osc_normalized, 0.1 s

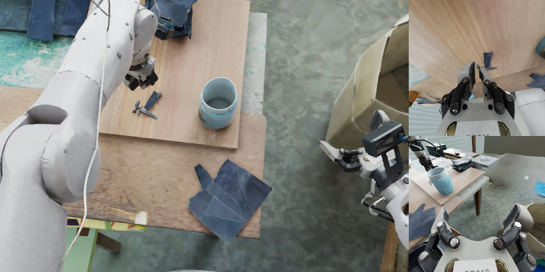R 489 -230 140, 81 56 -17, 57 -82 0, 125. L 579 210 59, 0 0 -100, -44 -90 0, 7. Camera 154 23 930, 34 3 -94, 10 -99 0

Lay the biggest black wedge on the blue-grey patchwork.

[0.000, 0.000, 0.000, 0.000, 0.000, 0.000, -1.00, -0.033, -0.033, -0.029, 0.001, 0.002, 0.046, 0.75]
